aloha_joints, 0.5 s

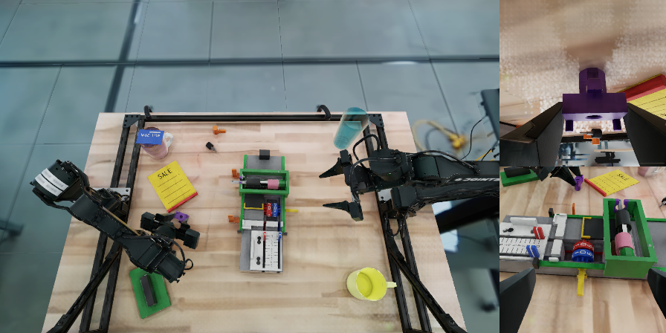R joints -2 39 32 -26 -3 -2, 5 -197 194, -1 85 -53, 100 2 0, 81. L joints -40 100 44 -52 -41 66, -31 240 38, 66 -25 -71, 36 93 0, 41. Camera -262 10 937, 42 0 -91, 0 -100 -1
[-0.700, 1.745, 0.774, -0.904, -0.711, 1.159, 0.51, -0.032, 0.678, 0.554, -0.454, -0.054, -0.043, 1.00]

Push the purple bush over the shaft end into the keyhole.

[-0.694, 1.600, 0.898, -1.173, -0.713, 1.166, 0.00, -0.032, 0.678, 0.554, -0.454, -0.054, -0.043, 1.00]
